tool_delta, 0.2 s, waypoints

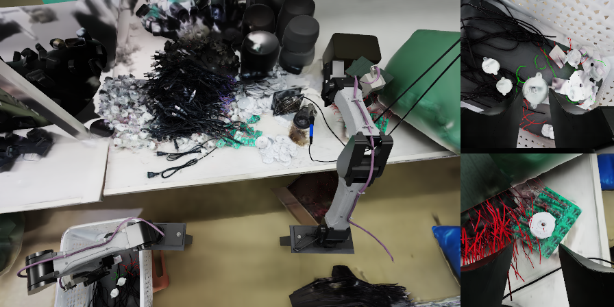R 472 757 493, 90 42 14, 17 -2 -99, 62. L -614 1170 -114, -55 75 -37, -56 0 83, 35. Camera 920, -1 93 37, 100 2 0

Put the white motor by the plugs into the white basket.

R500500500500500500499 L474492531505501495465
